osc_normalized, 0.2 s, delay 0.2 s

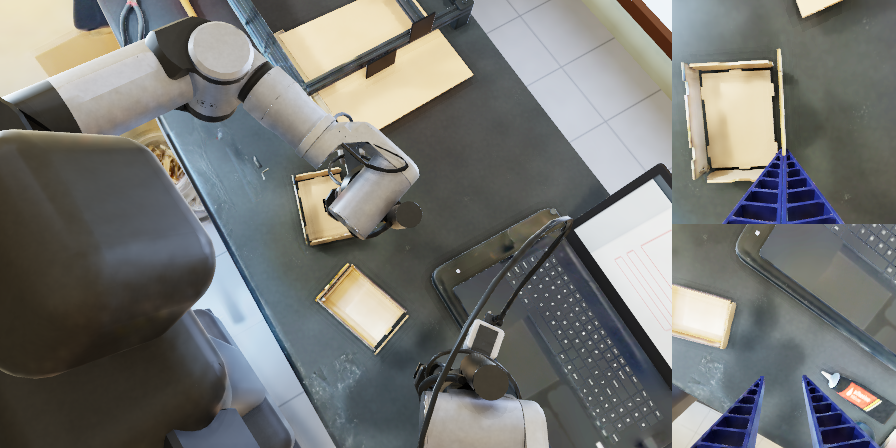R 311 -302 152, 23 13 -96, 49 -87 0, 40. L 388 37 58, 13 28 -95, 92 -40 1, 3. Camera 159 -212 1043, 17 24 -96, 81 -59 0

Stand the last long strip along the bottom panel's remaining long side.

[0.003, -0.001, 0.001, 0.000, 0.000, 0.000, 0.22, -0.015, 0.002, -0.051, 0.000, 0.000, 0.000, 1.00]
